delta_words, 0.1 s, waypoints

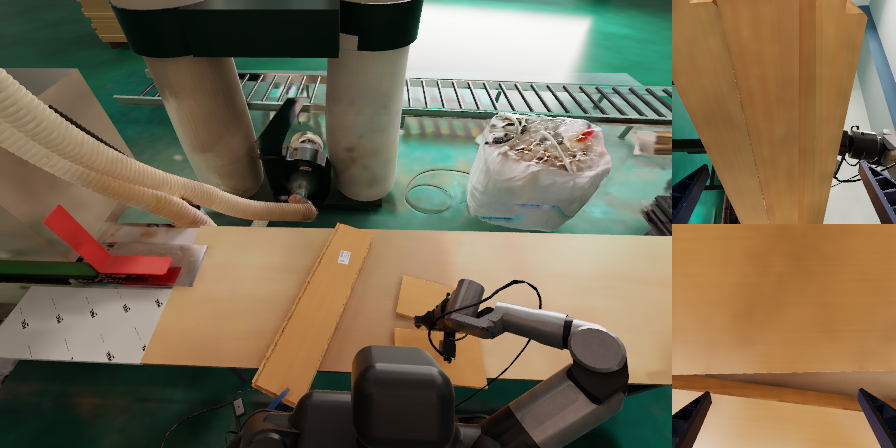R 322 990 388, 2 99 17, -100 0 10, 102. L -153 1019 186, 65 0 76, 0 -100 0, 101. Camera 1046, -1 76 65, 100 1 0

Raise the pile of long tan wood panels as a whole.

R up 10 away 7 tipaway 0 open 1 L left 3 away 1 tipaway 0 close 1
